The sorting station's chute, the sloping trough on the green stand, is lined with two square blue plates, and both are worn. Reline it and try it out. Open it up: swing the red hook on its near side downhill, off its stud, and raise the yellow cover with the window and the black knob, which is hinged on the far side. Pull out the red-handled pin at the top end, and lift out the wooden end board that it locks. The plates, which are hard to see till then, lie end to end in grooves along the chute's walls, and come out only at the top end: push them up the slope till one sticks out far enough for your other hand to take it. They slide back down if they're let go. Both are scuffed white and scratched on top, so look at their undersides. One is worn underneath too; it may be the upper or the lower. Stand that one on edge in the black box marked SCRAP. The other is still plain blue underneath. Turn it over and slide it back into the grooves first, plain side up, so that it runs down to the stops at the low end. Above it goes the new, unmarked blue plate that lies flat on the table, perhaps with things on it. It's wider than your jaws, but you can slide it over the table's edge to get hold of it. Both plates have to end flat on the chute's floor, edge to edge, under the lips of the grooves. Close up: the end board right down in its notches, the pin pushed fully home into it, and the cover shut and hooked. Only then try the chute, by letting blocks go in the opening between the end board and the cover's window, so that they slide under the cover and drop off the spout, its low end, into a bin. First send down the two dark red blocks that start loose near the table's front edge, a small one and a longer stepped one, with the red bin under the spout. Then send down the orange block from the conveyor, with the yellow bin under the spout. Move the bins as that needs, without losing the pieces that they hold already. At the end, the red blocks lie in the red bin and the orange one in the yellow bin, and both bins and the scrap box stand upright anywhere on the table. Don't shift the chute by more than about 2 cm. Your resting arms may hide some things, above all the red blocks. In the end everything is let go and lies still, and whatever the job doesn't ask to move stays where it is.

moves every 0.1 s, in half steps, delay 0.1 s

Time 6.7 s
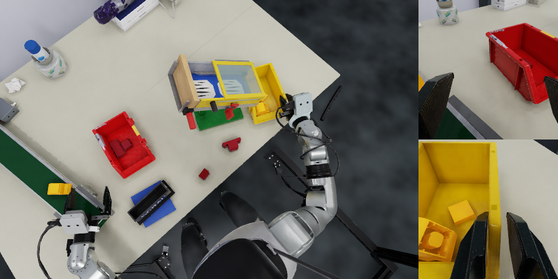C575 R559692340472532590595501530010e572671255 L420678266493517598600503507082e457676191

R493502499502498501491
R493504499499498502491
R496504499499500502491
R519500492
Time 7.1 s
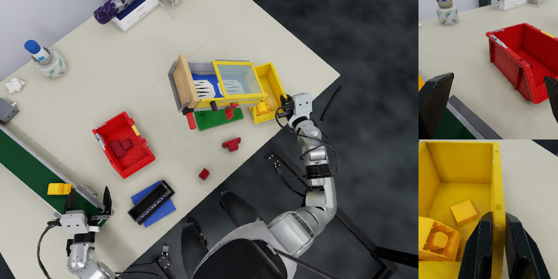C575 R559692340472531591595500530010e573671254 L420678266493517598600503507082e457676191

R544498484
R557494490500512500491
R561488501500522500491
R558486514500534500491
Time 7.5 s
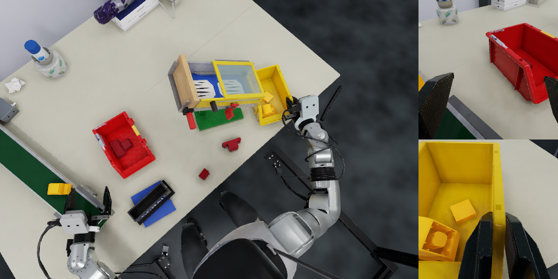C575 R566692338475532591597500526010e573670253 L420678266493517598600503507082e457676191

R562482522502542501491
R564480529502548501491
R566478530502548501491
R568478530503548500491
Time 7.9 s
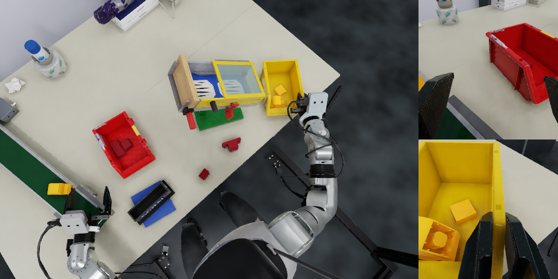C575 R576691342500534594600501500010e571670257 L420678266493517598600503507082e457676191

R570478531501546498491
R567482526503548497491
R562486519501548496491
R550488515501548496491
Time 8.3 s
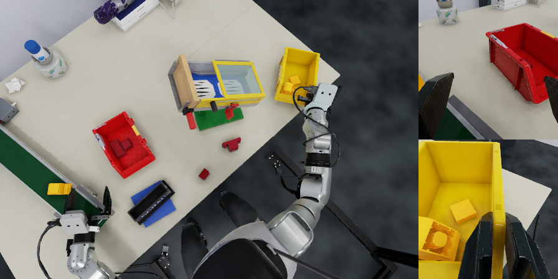C575 R585689347526534590596502472010e567670264 L420678266493517598600503507082e457676191

R542486511501546496491
R538482510502546494491
R536482509504546493491
R528486507504536493491
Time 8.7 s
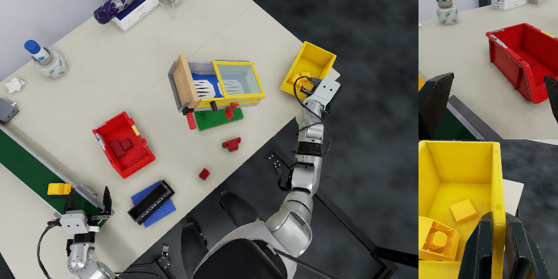C575 R590690349550536579584502446010e561668270 L420678266493517598600503507082e457676191

R525492505504526493491
R515496504504514493491
R509494505504506493491
R505498504504502493491
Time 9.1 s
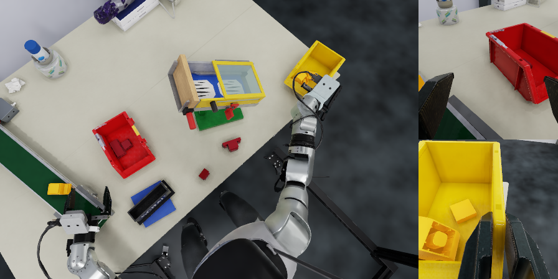C575 R593691349560535572577501436010e557666274 L420678266493517598600503507082e457676191

R501502506502500494491
R498506506
R496504505
R497502503
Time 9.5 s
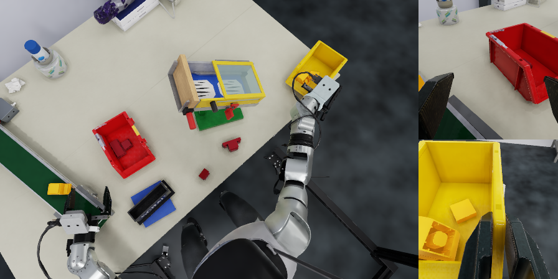C575 R594692349561532572576501435010e557666275 L420678266493517598600503507082e457676191

R495502503
R495502503
R495500503
R495500503
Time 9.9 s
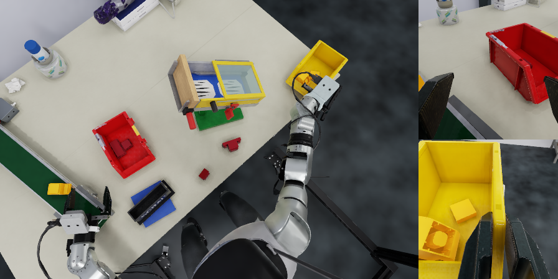C575 R594692349562532572576501435010e557666275 L420678266493517598600503507082e457676191

R496502502
R496500502
hold
R497500500500498500527
R497500500500498500527
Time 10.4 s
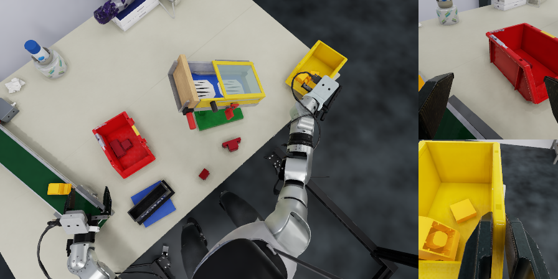C575 R594693349561533572577499436015e556666275 L420678266493517598600503507082e457676191

R502496501503500500520
R505486504
R503490503
R502494501
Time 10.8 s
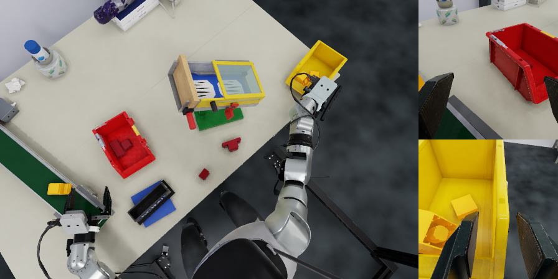C575 R593693349560533573577499436035e557666274 L420678266493517598600503507082e457676191

R502494501
R489472486500498500500
R474450469500496500500
R459450464497484497500
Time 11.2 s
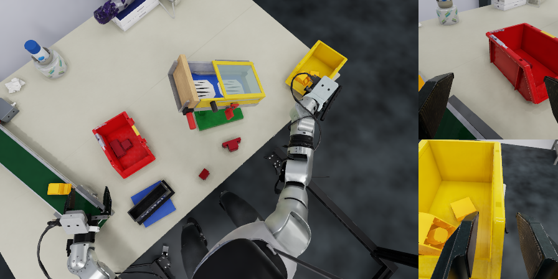C575 R593689347561532573577498437035e559668272 L420678266493517598600503507082e457676191

R453462466494472498500
R454478465490464497500
R449484464490460497500
R447488464490456497500
